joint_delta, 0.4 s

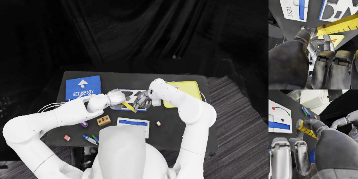R joints 112 -17 -58 72 3 42 -4, 397 -31 175, -78 54 -33, -43 -7 90, 9, tips -40 -88 193, -39 -102 193, -22 -77 99, -3 -78 93, 16 -85 82. L joints 115 -47 -35 112 -94 -1 -4, 429 30 224, 16 -23 -96, 76 -60 27, 30, tips -48 73 197, -49 112 197, -28 75 100, -8 77 94, 9 86 86. Camera 78 -28 1154, 43 -1 -90, -1 -100 0

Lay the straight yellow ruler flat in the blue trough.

R500500500500500500500491t500501500i500500500 L491511498494497497488499i500500500r500500500l500500500
